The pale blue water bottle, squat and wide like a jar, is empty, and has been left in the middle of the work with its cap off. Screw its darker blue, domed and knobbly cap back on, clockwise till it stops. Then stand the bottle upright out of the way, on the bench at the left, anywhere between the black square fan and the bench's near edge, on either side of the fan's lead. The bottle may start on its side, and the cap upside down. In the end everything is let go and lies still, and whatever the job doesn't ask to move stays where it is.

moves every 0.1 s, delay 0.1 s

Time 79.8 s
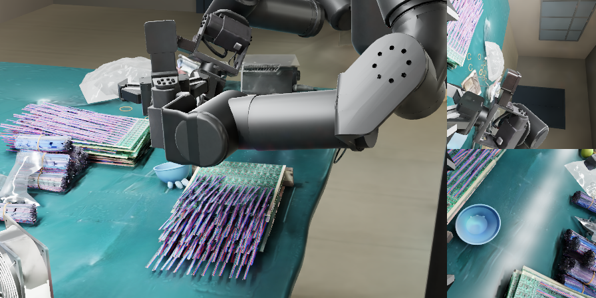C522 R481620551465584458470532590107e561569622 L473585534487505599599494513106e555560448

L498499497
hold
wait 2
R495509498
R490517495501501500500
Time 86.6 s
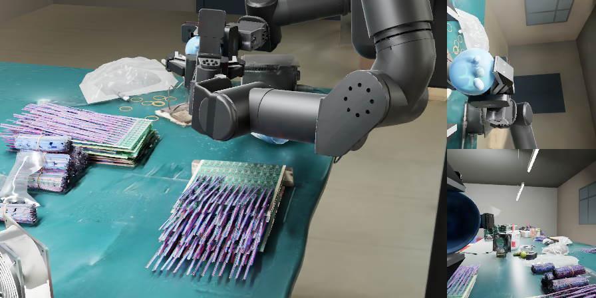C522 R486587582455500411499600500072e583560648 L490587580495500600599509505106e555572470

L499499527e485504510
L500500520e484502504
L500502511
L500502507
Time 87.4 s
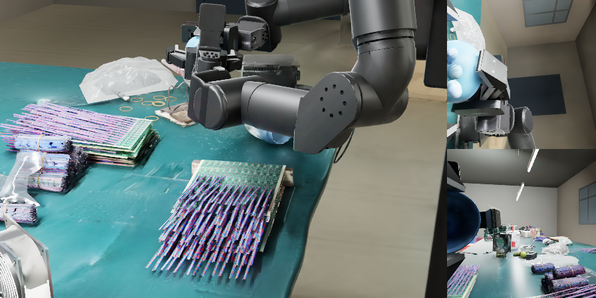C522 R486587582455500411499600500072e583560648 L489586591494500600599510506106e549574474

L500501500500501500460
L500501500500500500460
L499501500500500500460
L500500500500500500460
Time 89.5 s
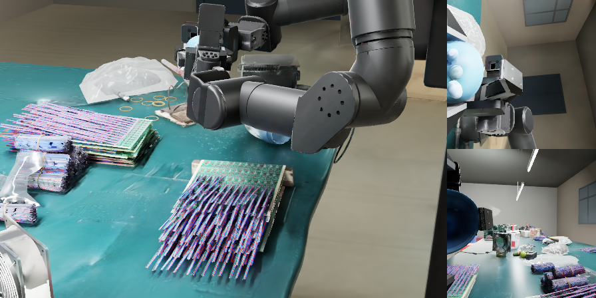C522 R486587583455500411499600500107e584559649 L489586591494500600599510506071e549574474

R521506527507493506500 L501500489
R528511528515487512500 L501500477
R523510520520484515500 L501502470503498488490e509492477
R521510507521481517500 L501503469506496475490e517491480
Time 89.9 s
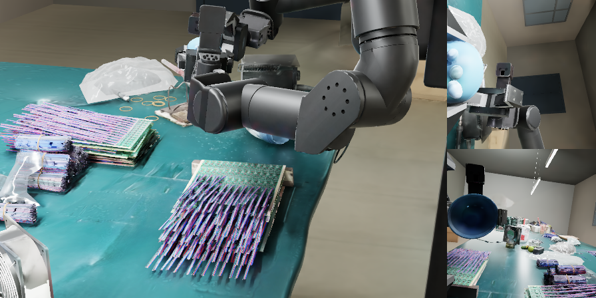C522 R495590593465507407486598513107e585553655 L489586585494498600600507506071e550573470

R519509501520480518500 L502506477506495470490
R518510501521480518500 L502504484507495469490
R519511501521480518500 L501502488508495469490
R519510501521480518500 L501503488507494469490
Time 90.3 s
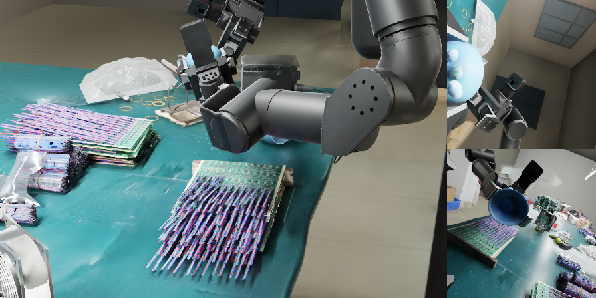C522 R502594595487530406455583533107e583547661 L490587577485492599592463511071e558570465

R519511501521481517500 L501503488507494469490
R519510500521481518500 L501503488507495469490
R520511500521480518500 L500503488507495469490
R520511501521480517500e506490506 L500502488508495469490
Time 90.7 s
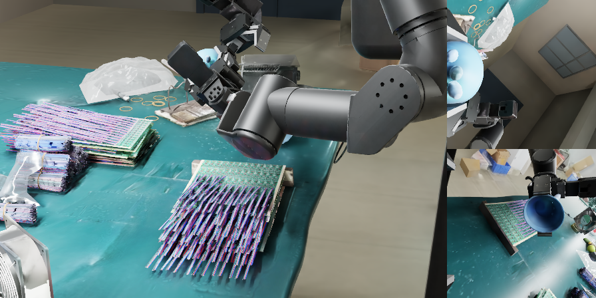C522 R509599596500557418426555539107e584540665 L490588572474490596565425510071e565568464

R520511501520480517500e507490505 L501503488508495468490
R520511500520480517500 L501503488507495469490e512493494
R521512501520480517500 L501503488507495469490e511493493
R520510500520480517500 L502504488507495469490
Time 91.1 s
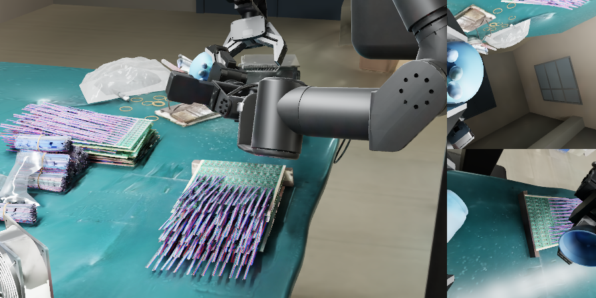C522 R516604598502580440406522526107e586536668 L490589568463494593523403503071e571566464

R521511500521480517500 L501504488507495469490
R521511500521481517500 L501503488507495469490
R521511500520481516500 L501503488507495469490e510492493
R522511500520481516500 L502502488508495469490e509491491
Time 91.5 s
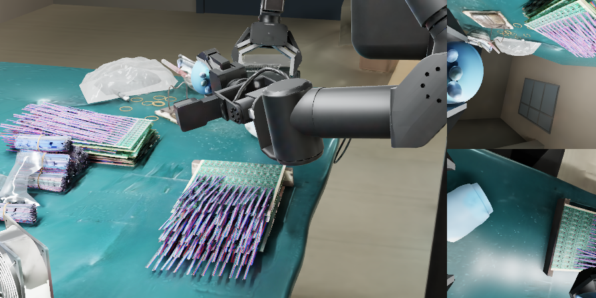C522 R522609599490594467401490500107e589532670 L490591563455503589477403491071e576563463

R523512499520481516500 L503503490507496473490
R525513499520481515500 L503503492506496476490
R523513499518483512500 L501502494504496483490
R523513497515485510500 L500500496502498490490e499495491
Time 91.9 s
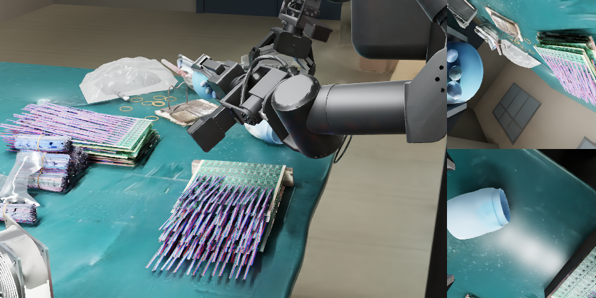C522 R527612601470595491411469468107e592534669 L491592559453512587443420480071e580560461

R517510498510489507500 L499500497501499496490e493496488
R514509498506494503500
R506504500503497502500
R505503499
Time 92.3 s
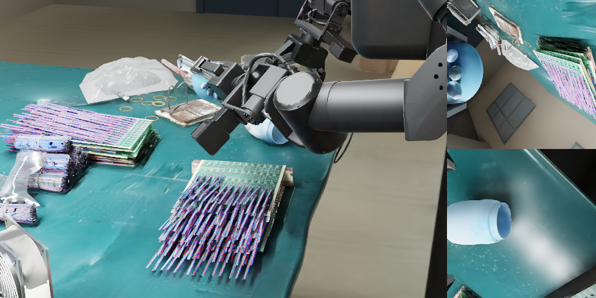C522 R532615601461592499420465452107e594535667 L491593558452513587439424478071e579559459

R502501500
R502501501
R502501501
hold
hold
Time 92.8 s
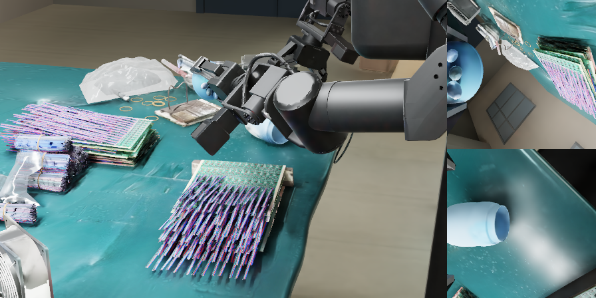C522 R533615601461592499420465451107e594536667 L491593558452513587439424478071e579559459

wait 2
R494511501501501500500
R489521502502501500500
R481534503502501501500
R476542503
R480536503
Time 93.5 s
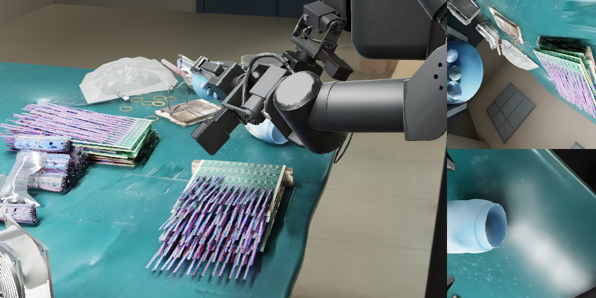C522 R529626601461592501419466451107e591541665 L491592558452513587439424478071e579559459

R484526502
R489515501
R492508501
R495503500
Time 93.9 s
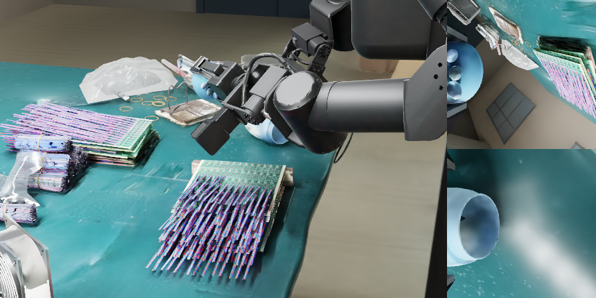C522 R524636602461592502419467451107e588546661 L491592558452513587439424478071e579559459

R496500500
R497499499
R497499499
R497499500
R497499500
R497499500
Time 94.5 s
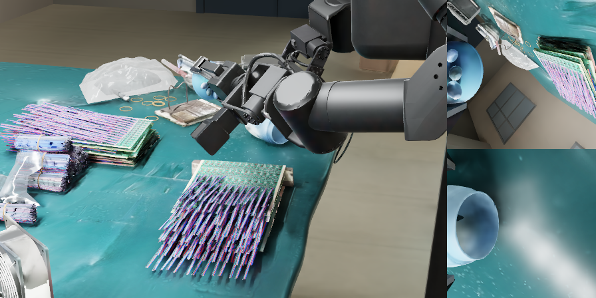C522 R523637602461592502420466451107e587546661 L491592558452513587439424478071e579559459

hold
hold
hold
hold
R500500500501500500460
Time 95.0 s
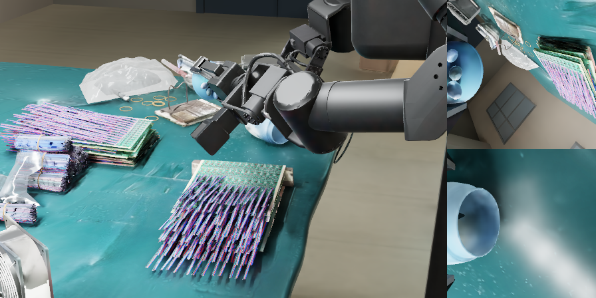C522 R523636602460592502420466451107e587546661 L491592558452513587439424478071e579559459

R500500500501500500460
R500500500500500500460
R501500500500500500460
R501500500500500500460
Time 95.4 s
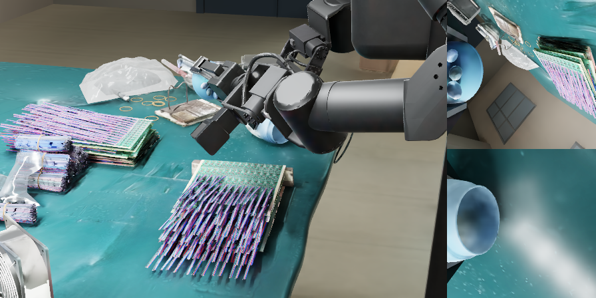C522 R523636602460592502420466451076e587547661 L491592558452513587439424478071e579559459

R501500500500500500460
R501500500500500500460
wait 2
R501490500 L499500503
R501479500 L498500505
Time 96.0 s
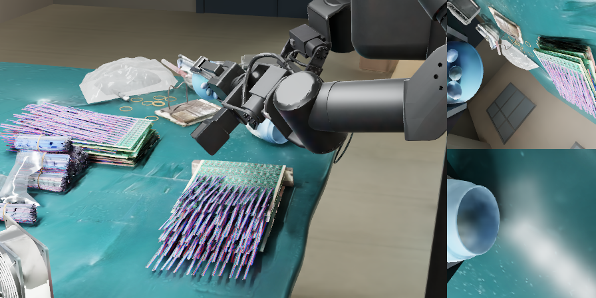C522 R523636602460592502420466451076e587546661 L491592559452513587439424478071e579560459

R489461497496500505490 L496501509500500499490
R478449494493501510490 L494502512
R462456491488502518490 L495502511e490506502
R452468487484502524490 L496502509e489504498
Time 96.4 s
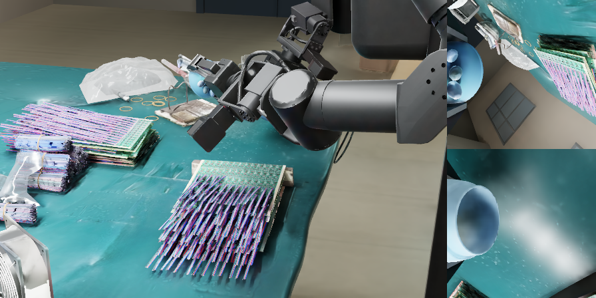C522 R518621600452587495423455455076e589541664 L489593562452514587439424478071e577562461

R450477489483503525490 L497503508
R451480490482504524490 L497502508
R451480488482503524490 L496502507
R451479487483503524490 L497502507
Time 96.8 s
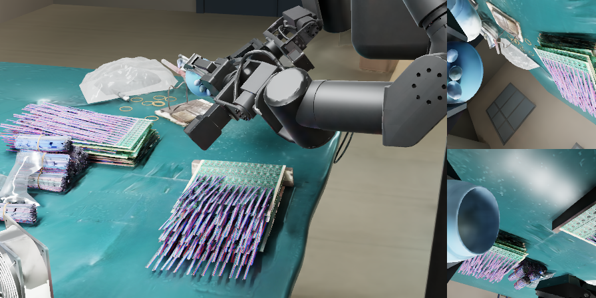C522 R498610594424561478444421474076e589542664 L487593565452513587439424478071e574563461

R451479488483503525490 L496502507
R451479488483503525490 L496503508e491504500
R455483490484503521490 L497502507e490503498
R460484490486502519490e486526475 L498502506
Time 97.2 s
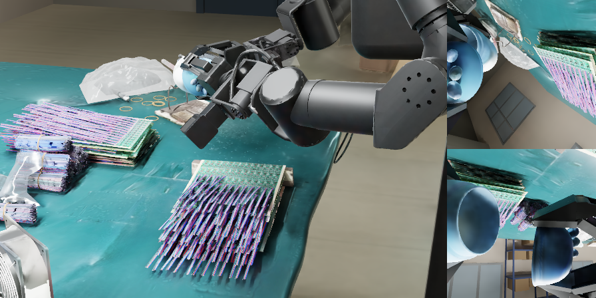C522 R478601588408523470476403499076e585550658 L485594568452514587439424478071e572565463

R472489494491502513490e491519480 L499502504
R482494498494502508490 L499502502
R491497499497501504490
R496499499
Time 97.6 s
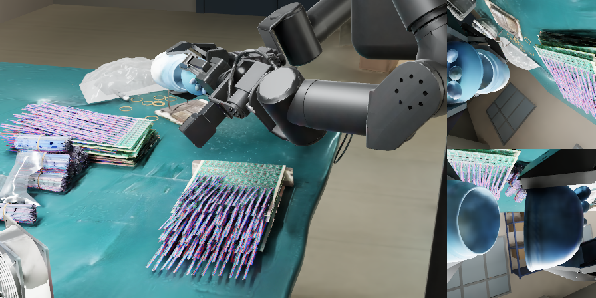C522 R469598586405504470492401512076e581557651 L485594569452513587439424478071e570566463

R498498500
R498498500
R498498500
R499498500
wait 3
L497501504498501503490
L494502509497501506490
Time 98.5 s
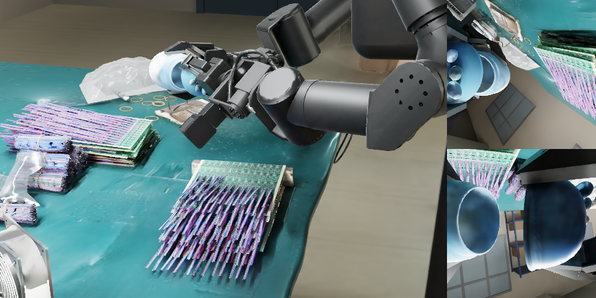C522 R468597586404503471493401512076e581558650 L485594570452514587439424479071e570566463

L490502514497501510490
L489503518496502513490
L491502516498502509490
L494500513e485505504
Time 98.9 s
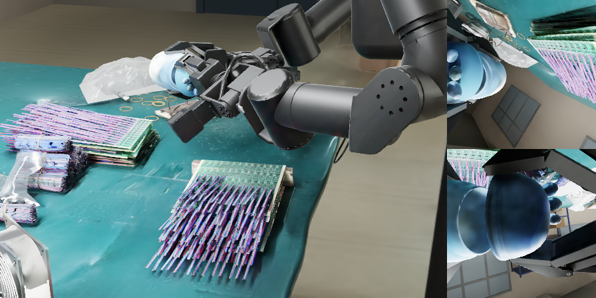C522 R468597586404503471493401512076e581558650 L481596575452512587450415484071e565569466

L495501511e488504502
L495501510
L495503508
L496503506
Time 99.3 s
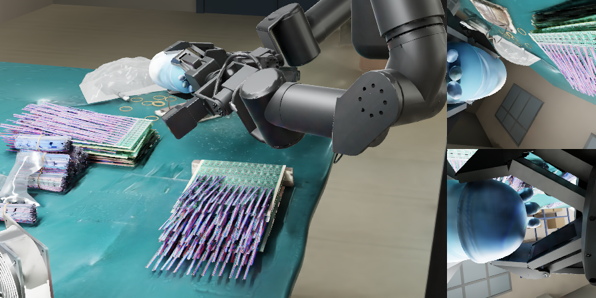C522 R468597586404503471493401512076e581557651 L479596579453511587451414484071e561571469

L497502504
R501499498 L497502503
R501499496 L498501501e493500496
R501499495 L499501500e493499495
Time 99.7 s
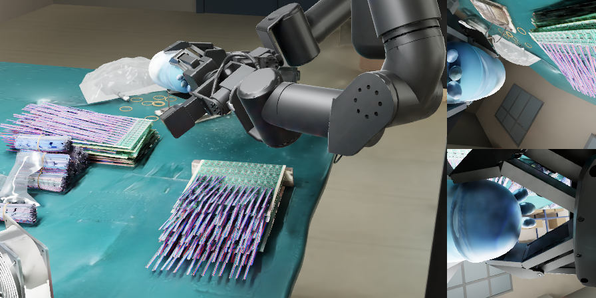C522 R468598587404503472493401512076e581557651 L478596581452511587451414484071e560572470

R501499495
R501499495
R501499495
R501499495
R501499495
R501499495
R501499495
R501499495
R501499495
R501499495
R501499495
R501499495 L498501500496501507490
R501499495 L498501500492502514490
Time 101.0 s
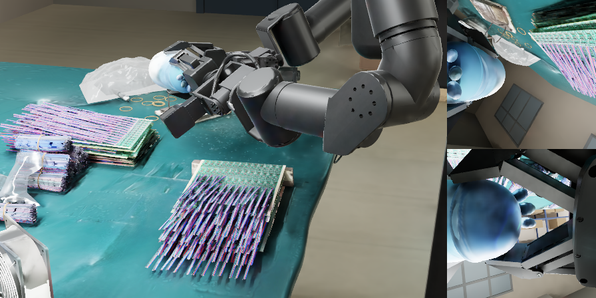C522 R468598587404503472493401511076e581557651 L478596581453511587453413485071e558571469

R501499495 L498501501491502516490
R502499494 L498501501491502516490
R502498494 L498500500485503529490
R502498493 L498500500479505540490
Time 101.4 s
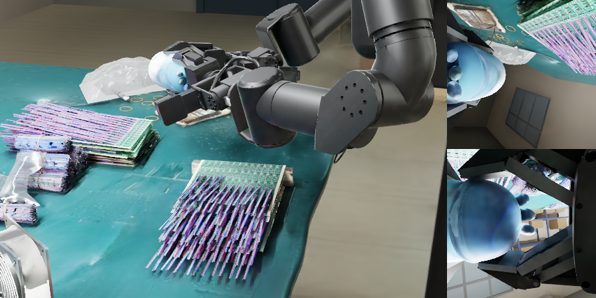C522 R467598588404504472493401511076e581557651 L478596582453511587477403500071e555571467

R502498493 L499501500477506543490
R502498493 L499501499476505543490
R502498493 L499501499477505543490
R501500497 L499501499477506542490
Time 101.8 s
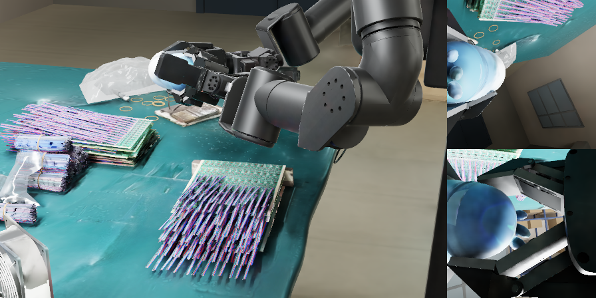C522 R468597587404503471493401512076e580557651 L478596582452511587539414532071e550570464

L500502500477506542490e489498496
L499502500477506543490e490498496
L499502499477505542490
L499502499477505543490
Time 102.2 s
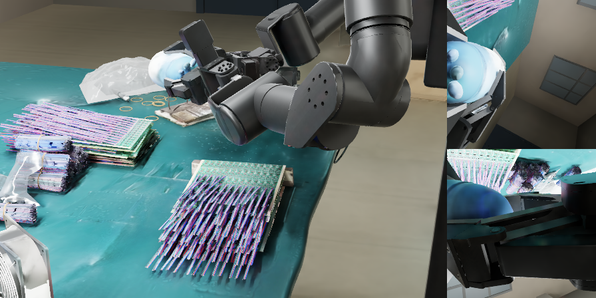C522 R468597586404503471493401512076e580557651 L478596582452511587582469549071e544569462

L499502500476506543490
L499502500476506543490
L499501499476506543490
L499501499477506542490
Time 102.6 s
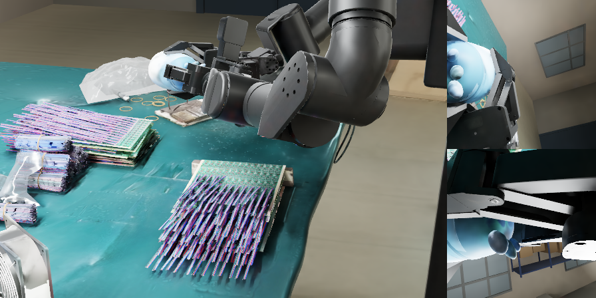C522 R468597586404503471493401512076e580557651 L478596582452511587582541540071e536566458

L498501499483504531490
L498502498488502521490e496497497
L499502497490502517490
L500502496490502516490
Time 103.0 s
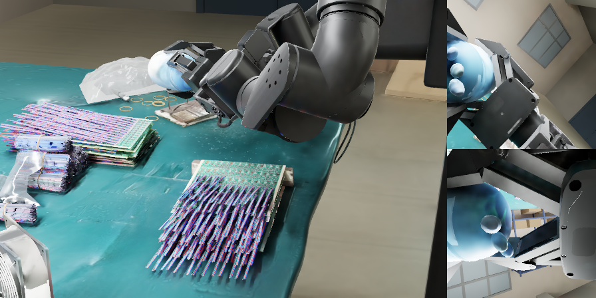C522 R468597586404502471494401512075e580558650 L478596582452511587558578522072e532564457

R500502501 L500502497493501510490
R500501502 L501502499497500503490
R500501503 L500502499
R500501502 L500502499
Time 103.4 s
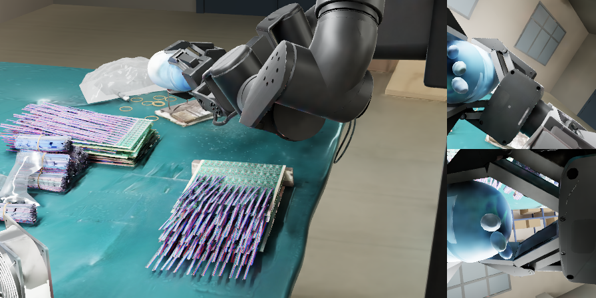C522 R468597585405502470493401513076e580558650 L478596582452511587549585516072e531564456

R500501502 L500502499
R500501502 L500502499
R500501502 L500502499
L500502499
L500502499
L500502499
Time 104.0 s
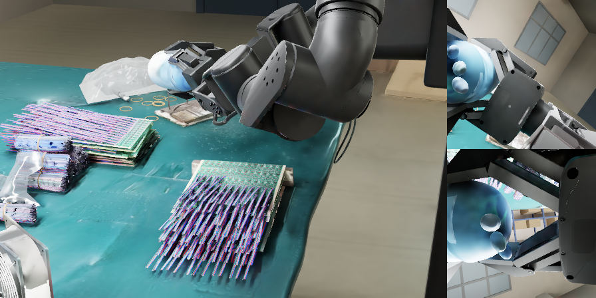C522 R468597585405503470493401513076e581558650 L478596582452511587549586516072e531564456

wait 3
R499500501500500500531
R499500501500500500531
R499499501500500500528
R499497500500500501511 L501495502
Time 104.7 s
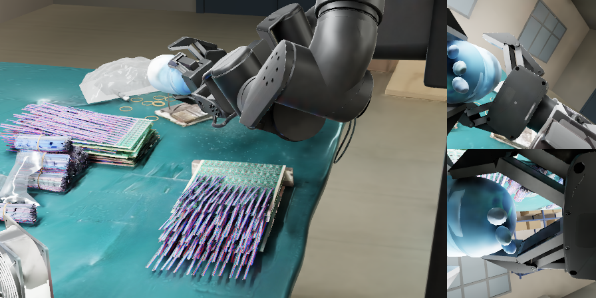C522 R468598586405504470492401512100e581557651 L478598581452513587549586514072e531564456

R499497499 L501495502
R499498499 L501496502
L500498501
hold
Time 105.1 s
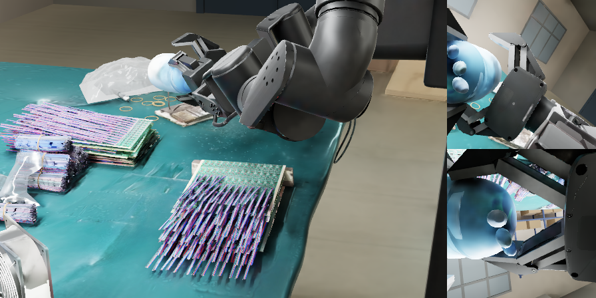C522 R468597586405503470493401512107e581557651 L478597581452512587549586515072e531564456

R507499501
R515499504
R531501509
R542502512
